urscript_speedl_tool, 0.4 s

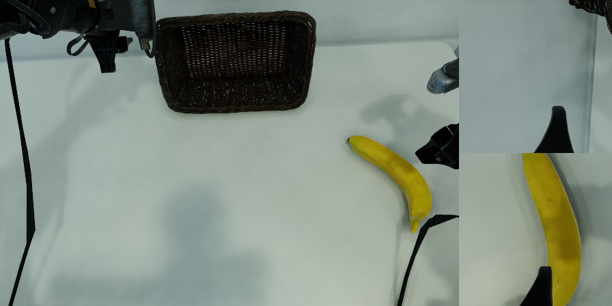R 313 397 241, -14 96 25, 86 -1 51, 72. L -192 313 446, 9 66 75, 2 75 -66, 56. Camera 512, -3 86 50, 100 4 0

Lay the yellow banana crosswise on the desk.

speedl(in_tool([-0.001, 0.000, 0.001, 0.00, 0.00, 0.00]), a=5) # right
rq_move(68) # right
speedl(in_tool([-0.001, 0.002, 0.001, 0.00, 0.00, 0.00]), a=5) # left
rq_move(110) # left
